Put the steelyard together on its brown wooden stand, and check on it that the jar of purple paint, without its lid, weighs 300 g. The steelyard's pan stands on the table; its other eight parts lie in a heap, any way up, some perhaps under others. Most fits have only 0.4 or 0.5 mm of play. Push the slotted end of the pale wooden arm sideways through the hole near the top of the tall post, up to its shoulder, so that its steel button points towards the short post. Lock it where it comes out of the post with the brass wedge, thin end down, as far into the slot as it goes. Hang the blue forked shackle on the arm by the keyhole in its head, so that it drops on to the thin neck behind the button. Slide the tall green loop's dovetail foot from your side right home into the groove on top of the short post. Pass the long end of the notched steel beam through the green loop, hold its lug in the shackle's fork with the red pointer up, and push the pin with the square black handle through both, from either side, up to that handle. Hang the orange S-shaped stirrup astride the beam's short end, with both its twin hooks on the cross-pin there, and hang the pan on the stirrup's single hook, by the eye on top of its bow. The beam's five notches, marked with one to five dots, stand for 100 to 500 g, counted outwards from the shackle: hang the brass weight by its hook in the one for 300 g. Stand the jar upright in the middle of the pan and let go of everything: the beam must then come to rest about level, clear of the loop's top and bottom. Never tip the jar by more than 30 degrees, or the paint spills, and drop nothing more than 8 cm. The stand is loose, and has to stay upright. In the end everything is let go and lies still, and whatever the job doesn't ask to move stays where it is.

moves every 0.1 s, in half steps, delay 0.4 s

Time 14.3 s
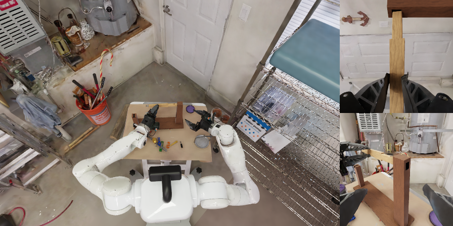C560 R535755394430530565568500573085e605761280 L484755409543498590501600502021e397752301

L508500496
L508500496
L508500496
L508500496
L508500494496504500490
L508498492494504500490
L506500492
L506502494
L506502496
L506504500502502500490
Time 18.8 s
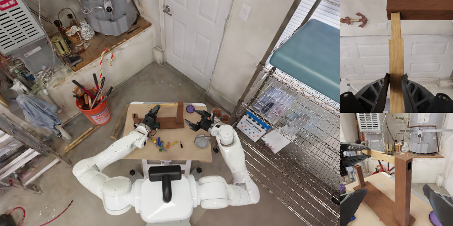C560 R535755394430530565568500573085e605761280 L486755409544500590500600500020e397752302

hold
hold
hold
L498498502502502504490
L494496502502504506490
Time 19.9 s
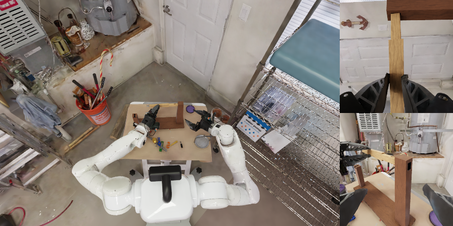C560 R535755394430530565568500573085e605761280 L485755409546499589499600502020e396751302

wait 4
L500500500
hold
L504500500
L506500500
L508500500
L508500500
L508500500
L508502498
L506502498
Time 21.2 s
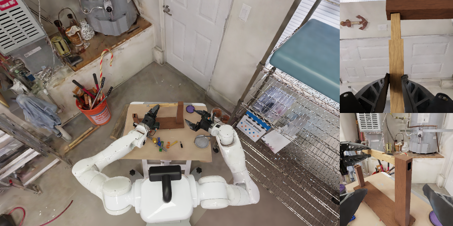C560 R535755394430530565568500573085e605761280 L485755409546500589498600501020e396751302

L506502498
L506502498
L506502498
L506500498
L506500496
L506498496496500500490
L506496496492500500490
L506498494494502500490
L504500492
L504504494
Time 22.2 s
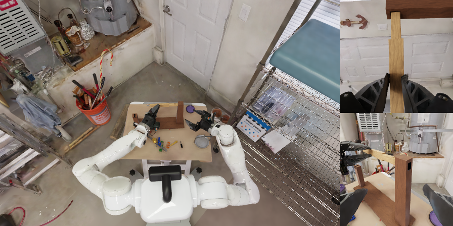C560 R535755394430530565568500573085e605761280 L485755410545500589498600501020e397751302

L504506496502502498490
L502506498506502498490
L502506502508500500490
L504504502506500500490
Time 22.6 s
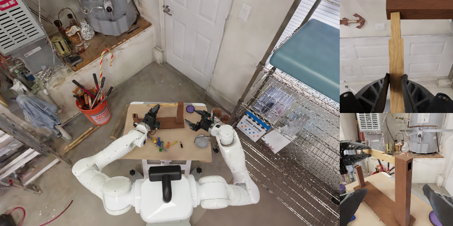C560 R535755394430530565568500573085e605761280 L486754409545503589497600498020e396750303

L502502504506500500490
L502500500
L502500498498500500490
L502500496494500500490
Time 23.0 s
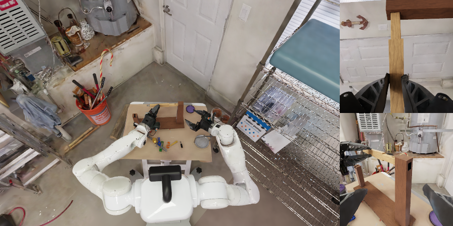C560 R535755394430530565568500573085e605761280 L486755410545498589498600503020e397751302

L502502494492502498490
L502502496
L502500496
hold
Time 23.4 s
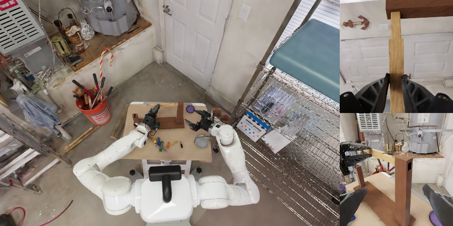C560 R535755394430530565568500573085e605761280 L486754410545498589497600504020e397752302

hold
hold
hold
L502502502504500500490
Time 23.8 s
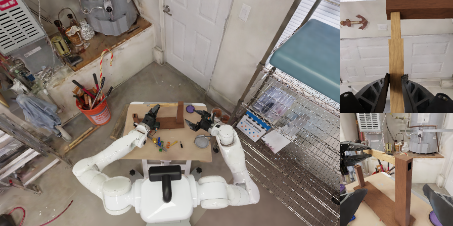C560 R535755394430530565568500573085e605761280 L486755410545500589498600501020e397751302

L502502506508500500490
L502506504508500500490
L502508500
L502508494498500500490
L502506492494500502490
L500502492490498502490
L498496496488498499490
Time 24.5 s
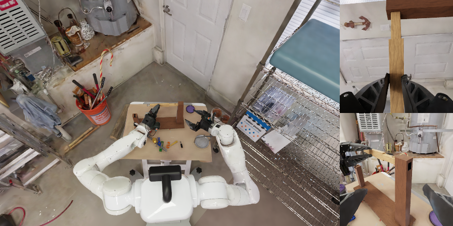C560 R535755394430530565568500573085e605761280 L486755410546496589498600506020e397752302

L498492502490500500490
L498490506492500500490
L498492510
L497494512502498500490
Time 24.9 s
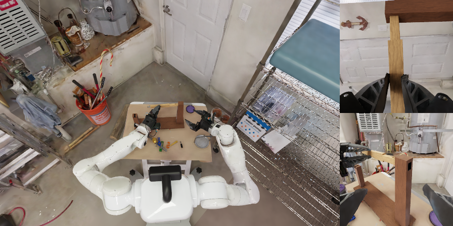C560 R535755394430530565568500573085e605761280 L487755408546500589498600501020e397751302

L498498508508498500490
L498500502512498501490
L496504500508500500490
L496504502
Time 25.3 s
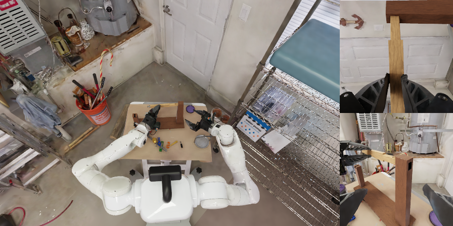C560 R535755394430530565568500573085e605761280 L487755409546505589498600496020e396750303

L498502502
L498502502
L498502502
L496502502
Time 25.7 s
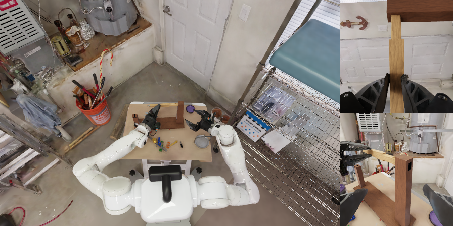C560 R535755394430530565568500573085e605761280 L487754409546500589498600501020e397751302

L498502502
hold
L498502502
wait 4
L502502502500498498490
L508502502
L512500501
L516498499
L520498499
L500500500500500500490
